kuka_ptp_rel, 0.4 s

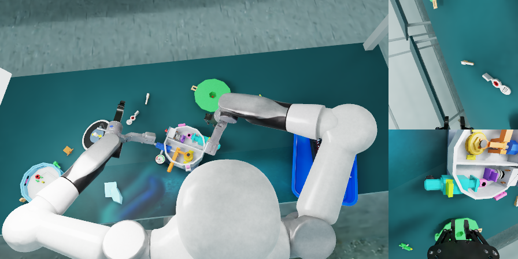R joints 113 25 -126 -95 11 -3 47, 451 -46 160, 20 20 -96, 37 89 26, 18. L joints -68 69 95 -101 21 28 -12, 564 318 157, 87 -7 -49, -44 36 -82, 23. Camera 8 51 1260, 36 -2 -93, -9 -100 -1

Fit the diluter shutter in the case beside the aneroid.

R: GRIP(17.8)
L: PTP_REL {A1 1.02, A2 -3.32, A3 -4.90, A4 0.41, A5 -14.06, A6 7.73, A7 -3.16}
L: GRIP(22.2)
